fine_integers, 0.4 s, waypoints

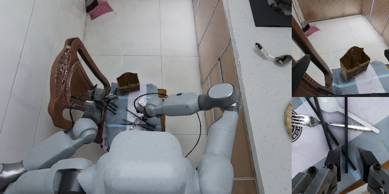R 385 15 102, 8 13 -99, 85 -53 0, 23. L 452 213 417, 88 -11 -46, -13 -99 -1, 100. Camera 4 -3 1379, 38 1 -92, 5 -100 1
38492,1475,10179,-26716,-14853,-2044,2327,45153,21286,41688,26316,-1811,15953,10040

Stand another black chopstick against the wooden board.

39378,2497,3425,-26696,-14984,-2149,2438,45151,21297,41671,26319,-1830,15958,10040
